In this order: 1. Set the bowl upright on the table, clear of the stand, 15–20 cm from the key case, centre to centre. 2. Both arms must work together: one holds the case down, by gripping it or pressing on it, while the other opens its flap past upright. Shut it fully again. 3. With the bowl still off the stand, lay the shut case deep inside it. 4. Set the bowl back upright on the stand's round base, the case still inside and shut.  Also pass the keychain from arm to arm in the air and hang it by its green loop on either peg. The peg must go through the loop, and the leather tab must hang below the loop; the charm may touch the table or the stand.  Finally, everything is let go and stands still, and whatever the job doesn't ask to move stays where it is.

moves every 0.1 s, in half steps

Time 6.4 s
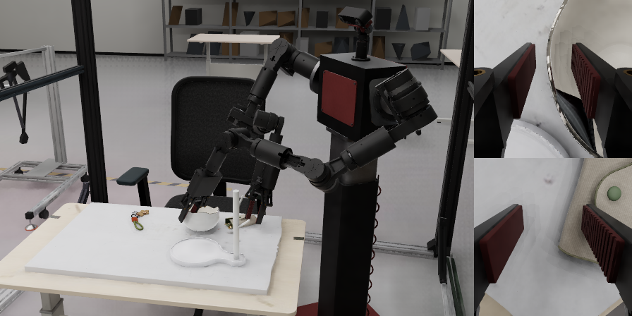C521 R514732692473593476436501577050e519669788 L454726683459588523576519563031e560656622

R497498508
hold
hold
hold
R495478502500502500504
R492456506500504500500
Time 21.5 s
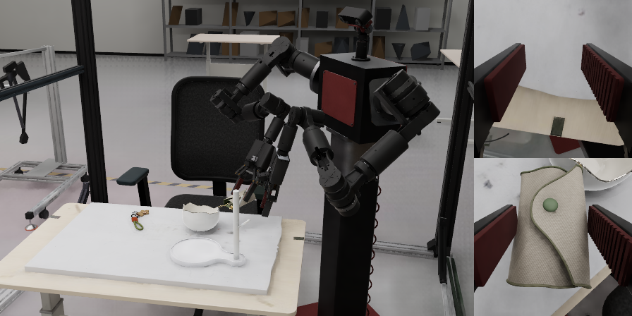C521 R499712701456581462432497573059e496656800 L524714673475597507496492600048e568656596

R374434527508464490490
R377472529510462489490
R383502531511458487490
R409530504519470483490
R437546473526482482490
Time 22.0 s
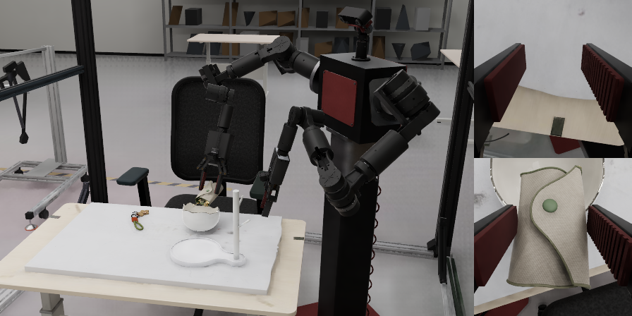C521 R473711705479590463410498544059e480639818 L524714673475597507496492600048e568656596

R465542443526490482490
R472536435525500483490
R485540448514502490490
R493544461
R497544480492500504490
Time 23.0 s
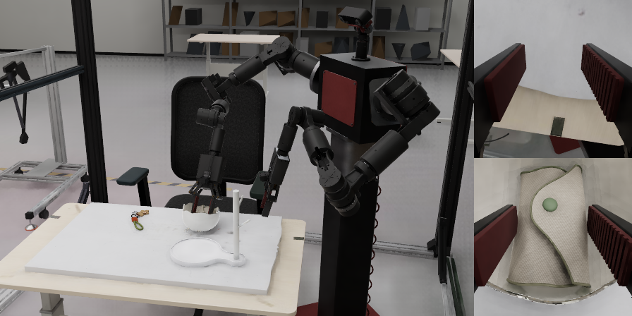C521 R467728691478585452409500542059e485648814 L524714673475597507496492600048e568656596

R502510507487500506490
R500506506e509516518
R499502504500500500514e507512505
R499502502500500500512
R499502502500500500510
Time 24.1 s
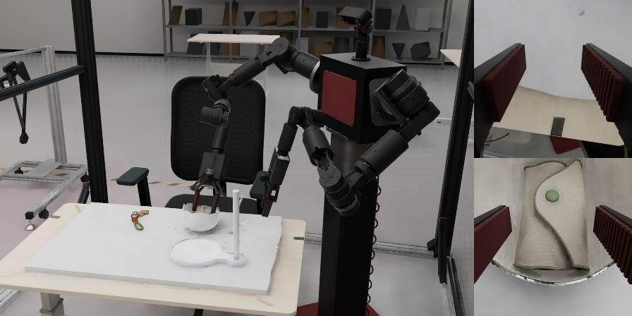C521 R469725694477583449409501542069e485649821 L524714673475597507496492600048e568655596

R510424527
R485418524499504504500 L479492505499510502500
R462420523496508505500 L456486510498518506500e487494512
R420450510494516506505 L424476516494528511505e475482517
R388482498492522506505 L406472520493536514505
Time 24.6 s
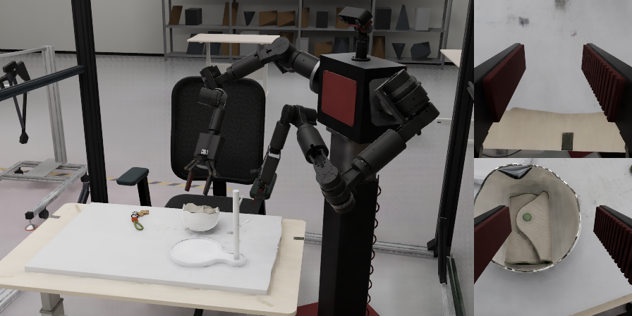C521 R459708699471581449413499549070e480642825 L513711676472596509514495599050e565653597

R375498494492524506508e510520491 L390466523492540516506
R377500494492524506506e512526483 L386464523490542516500
R382510492492524506507 L382466522490542518505
R382518492492522506505 L383472524491542518500
R388534492494522506507 L383490524492544516505
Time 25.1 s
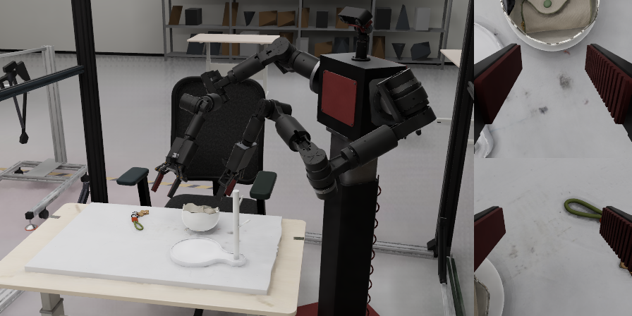C521 R427710697455575451425499567078e483647821 L485704683463592515554508584055e556642601

R392546493494522506505 L382506522492544516500
R405552492492518504506 L393520519493538514505e486492529
R413554495492516504505 L405526517493534513500e488498534
R450550497497510503500e523526466 L437528511497520508500
R482546498e521524476 L460526500499508504500
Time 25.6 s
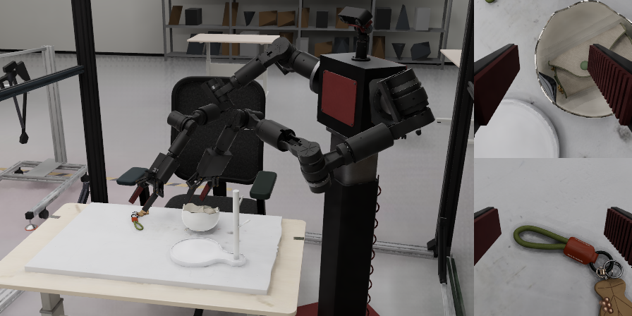C521 R407722695446571454435499576083e487652812 L461709686458588521574520564058e553639606

R497526497 L484516498
R500510500 L496506501
hold
hold
hold
hold
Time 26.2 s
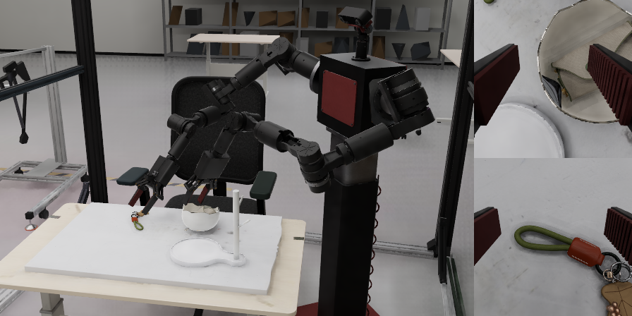C521 R406724695446571454435500576083e489653810 L460710685458588521575520563058e552640607

R513510481497500497483 L482514490500508500489
R524522462495498496483 L467528480500516500489
R533532448495496496464 L467542486501508498482
R536538445496496494479 L475552500501500498492
R523540464498498495489 L485542507500500500492
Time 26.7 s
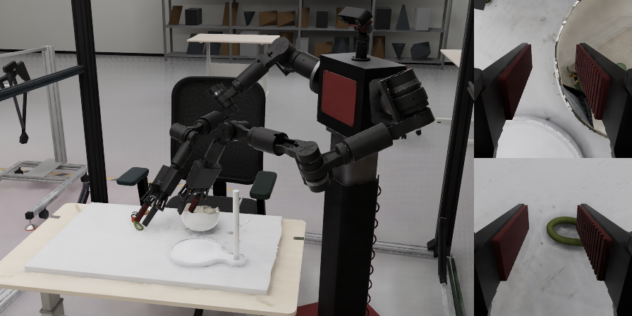C521 R413732686450571451433504574042e492656805 L454719684460588524579520557037e552640610

R509540486 L493530508
R513524524498508499500 L496514505
R520510552498514499500 L499508502
R525502566501516503500 L499502502500500500465
R526506577504520501500 L500502500500500500465
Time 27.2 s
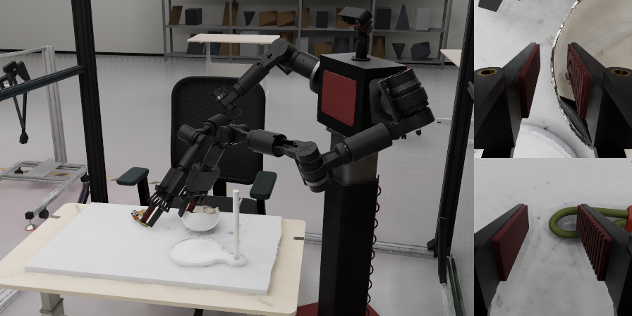C521 R417734693445570454442507581042e496661810 L453721685460588524580521557014e552641612

R526502577504520501500 L500500500500500500477
R526502577502520501500e532538547
R526504577502520501500e537538545
R528506578500520500500
R526496564500516500500
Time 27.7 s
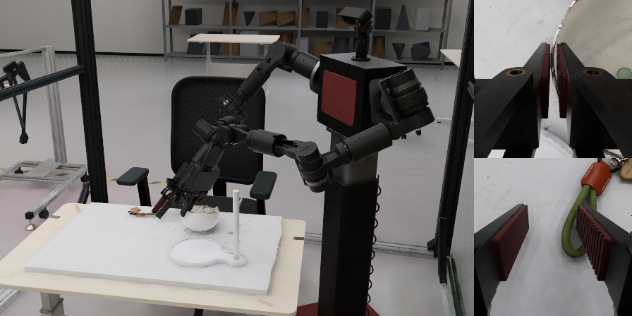C521 R424735712438571466457506590042e502669820 L453721685460588524580521557005e552641612

R521486554502514501500
R497470533502520501500
R476458513504524501500
R458460504506534502500
R449464501506544502500
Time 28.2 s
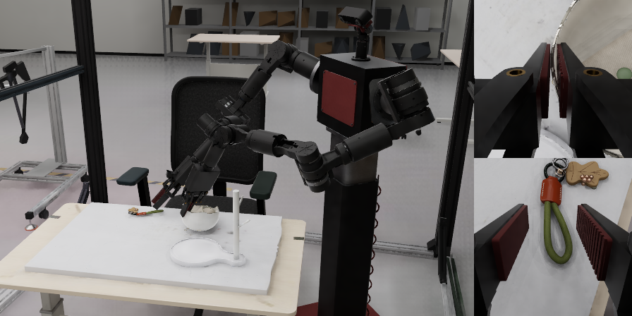C521 R419729721431571485481502598042e504670813 L453721685460588524580521557005e552641612

R460476500504536501500
R472480496504524501500
R486490497502512501500
R497496497
hold
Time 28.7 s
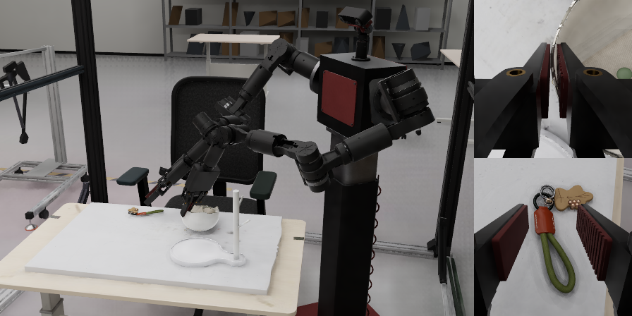C521 R413724720429570497496500600042e505666799 L453721685460588524580521557005e552641612

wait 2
R489518494500490500500 L499476496
R479538488500480500500 L500454494
R473546493501482498500 L500444475
R472546494501484498500 L497438454
R479534495500490500496 L496464420
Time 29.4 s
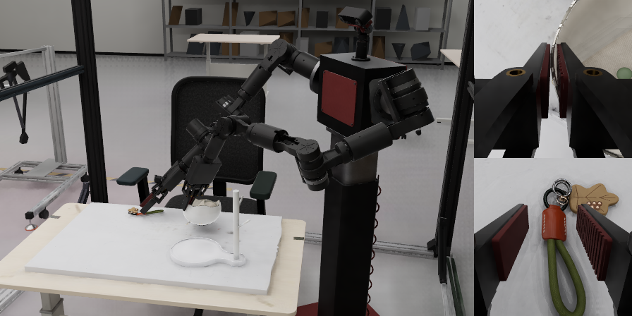C521 R408733717431571487482501598042e503666803 L454712679461589524580520556005e552638606

R485524499 L496490397
R494514500500500500489 L497502384
R497506501500500500492 L500504381
R500502500500500500482 L501502384
R502502501500500500487 L498502385
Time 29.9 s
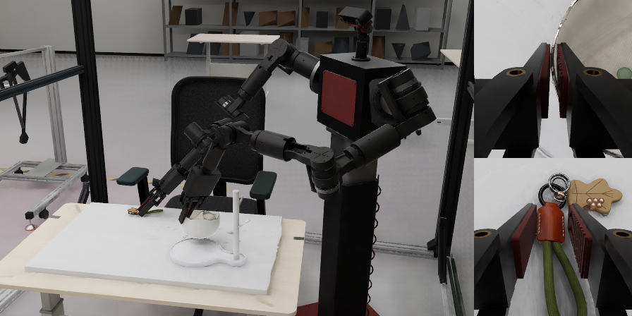C521 R406736718430571487482500598024e503666803 L454712651461589524581520555005e559638590

R500496500500500500482 L500512404e531512460
R501492498500500500488 L500522423e526518473
R501466498500500500488 L501532456
R503444497500500500488 L501536479
R504422495 L500524494500500500507
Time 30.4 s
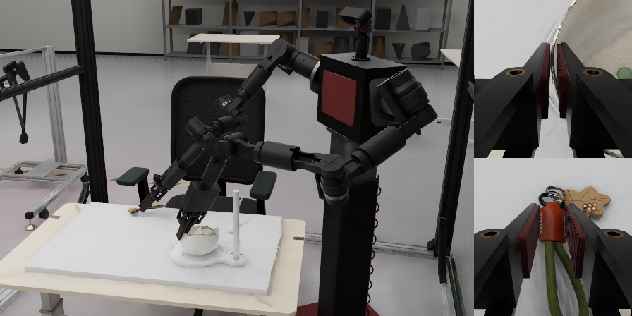C521 R408729717431571487482500598021e502665804 L454718637460589524580521556005e564641584

R506410489496502499490 L499510497
R517410476481506489490 L500504500500500500527
R529416466468508482490 L500500500502498501527
R537438456456510474490 L500500500500500500521
R543458451449512469490 L501502498500500500505
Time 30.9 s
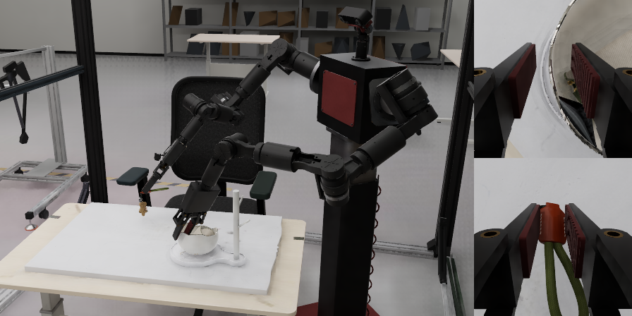C521 R415709708441576472490527596021e499664805 L454718637460588524580521557030e564641583

R546468453448514467490 L506476494
R547468451448514467490e533532503 L514454490
R548470449448514467490e540536500 L521428495499502504500
R547472451446514466490 L524412498497504509500
R547470451446514466490 L524404528494514528508
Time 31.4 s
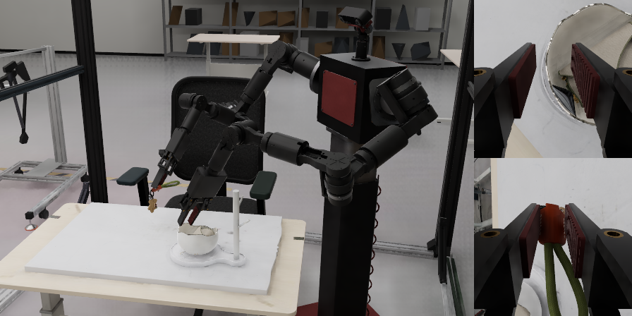C521 R427701696458571443516567573021e508671806 L458703639455586525580526555031e568638577

R547470451448514467490 L523404555492522542508
R550470450448514467490 L529420574490526547511
R549470452448514467490 L529430580488526551507
R546472455450512467490 L533452582488526553510e562556488
R543474458454512469490 L532468583489528554507e568570499
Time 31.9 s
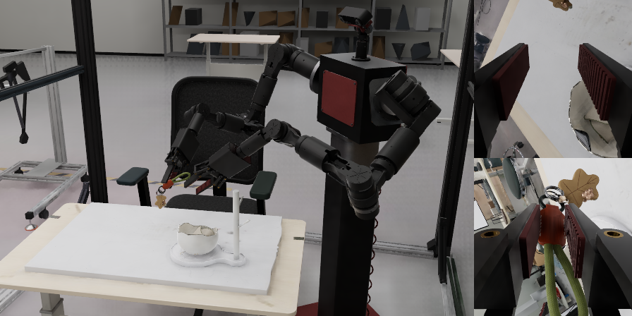C521 R438692683468550419544583534021e522680806 L463683657427561531568565534044e582645570

R530482468466510477490 L533480586491528550510
R523488478476506485490 L535484587489526549507
R512494489488504492490 L531486581490524547509
R503500497 L528490578491524543506
Re491500514 L503504552495514526500
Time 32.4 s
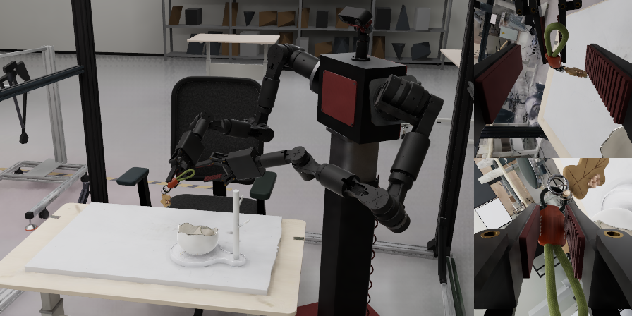C521 R442690680469541414554582519021e530682804 L470678677416531544541590514054e597661574

Re488500517 L480514533499504508500
L480508514
L494500506
hold
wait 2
L483500511488504498496
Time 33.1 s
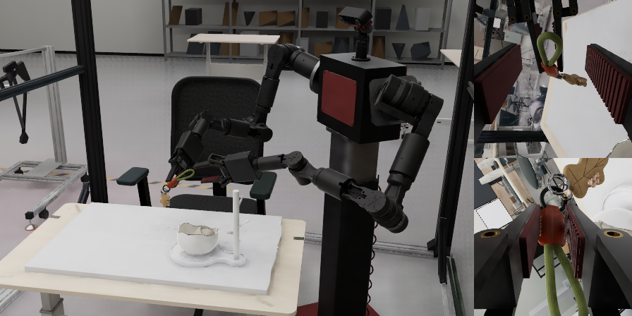C521 R442690680469541414554582519021e529682806 L467680680416531545540591513054e595663578

L465500521479506495500
L456498523480504495491
L456502523486502497494
L465506520494502500494
L474506514
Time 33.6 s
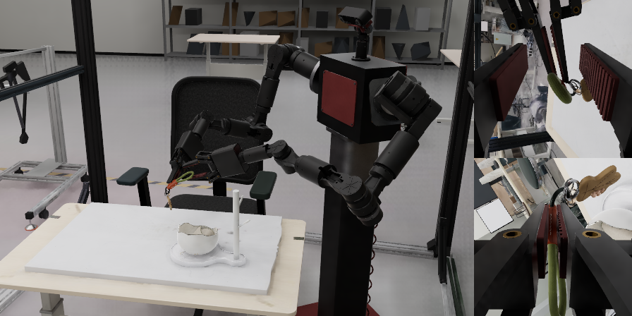C521 R442690680469541414554582519007e529682806 L457681685418538543542591501044e580655581

L487506508
L494504504
L499500502500500500472
L499500502500500500472
L500500500500500500482
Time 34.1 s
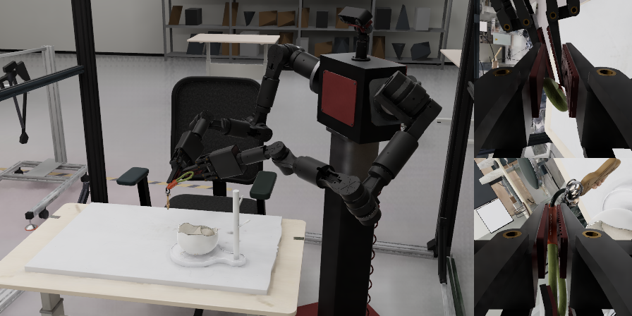C521 R442690680469541414554582519007e529682806 L456682685418538543542591501012e579656582

hold
L500500500500500500505
hold
hold
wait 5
L499500497509496499513
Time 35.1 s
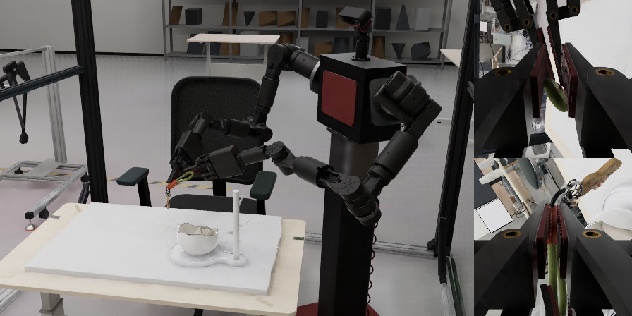C521 R442690680469541414554582519007e529682806 L456682686418537543542591502015e580657582

L499502496515492499513
L495504485529486497511
L493502478540482495500
L493506476538484494496
L495510479534484495500
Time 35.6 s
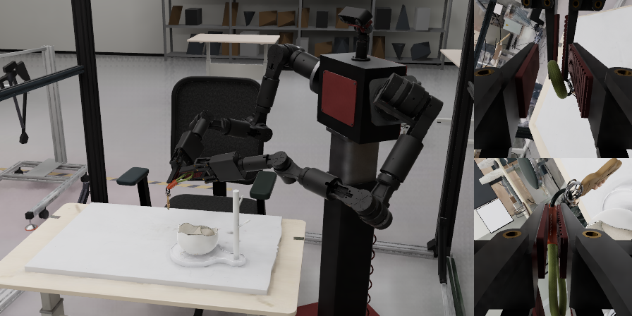C521 R442690680469541414554582519007e529682806 L454681682413528541542585532024e590668588

Re492500510 L498508489518490498475
Re492500510 L501506498504498499479
L500502500500500500490
L500500500500500500494
L502500501500500500494
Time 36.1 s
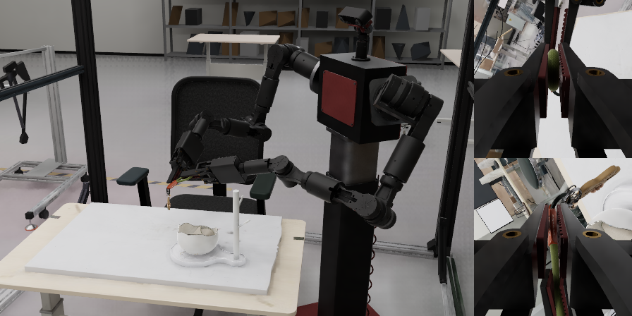C521 R442690680469541414554582519007e528682807 L454683681413527541542582537007e594672591

L500500500500500500494
hold
hold
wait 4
R501500498500498500514
R501500496502498501514
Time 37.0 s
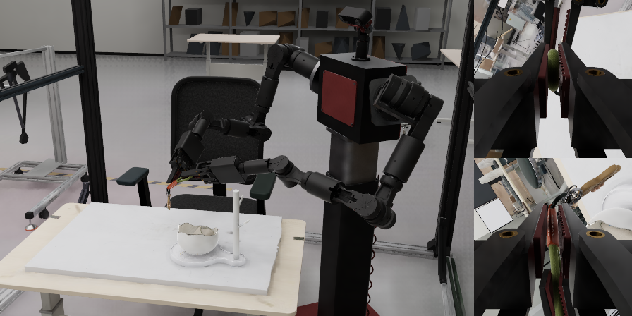C521 R442690680470541414554582519013e527682807 L454683681413527541542582537007e594672591

R502502488505496504512
R504504478508492507500
R505502474508492507500
R504500476509494505500
R503500486505496504479
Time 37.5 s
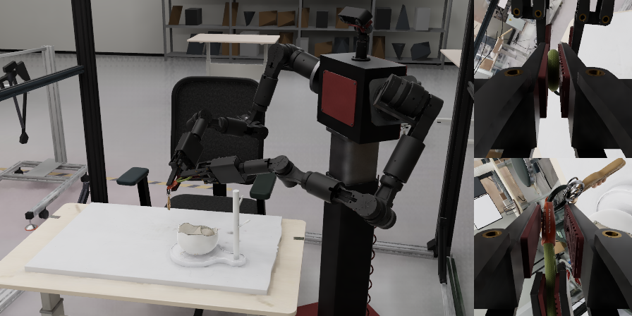C521 R443691675472545415549583527016e524680804 L454683681413527541542582537007e594672591

R499498496501498503479
R500500500500500500487
R500502500500500500492
R500500500500498500492
R500500500500500500492
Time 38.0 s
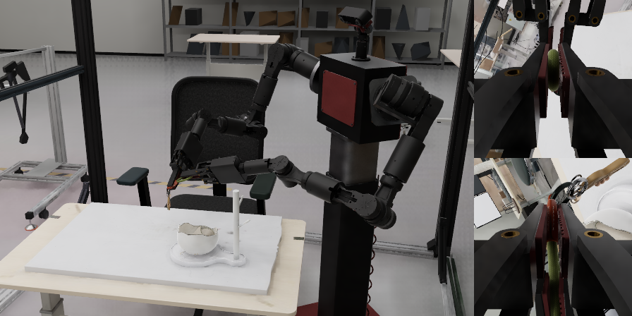C521 R443691674472545415549583528008e523680804 L454683681413527541543582537007e594672591

hold
hold
hold
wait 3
L500500500500500500522
L500500500500500500522
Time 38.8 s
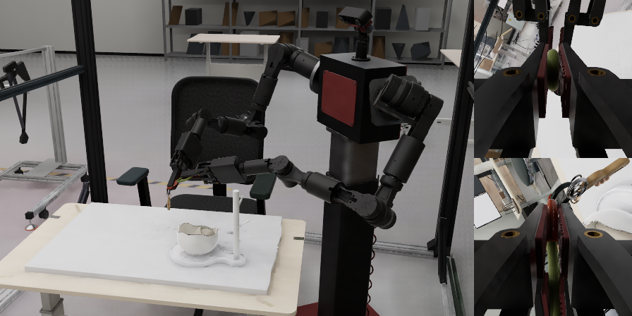C521 R443691674472545415549583528008e523680804 L454683681413527541543582537015e594672591

L500500500500500500520
L500500500500500500506
hold
hold
hold
L513496494494506500513
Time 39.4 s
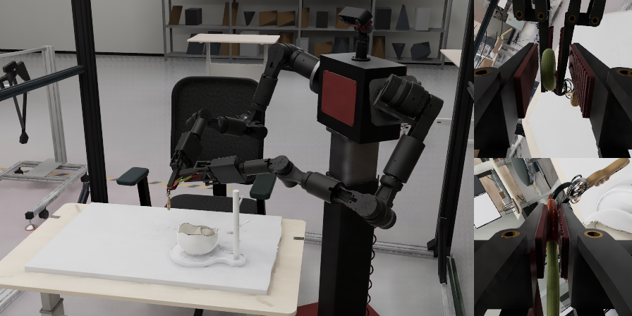C521 R443691674472545415549583528008e523680804 L455683681413527541543583536028e593669589

L525494490488510498513
L531488484476520496522
L533482480465526496516
L517478481457532495511
L505478487453536494500
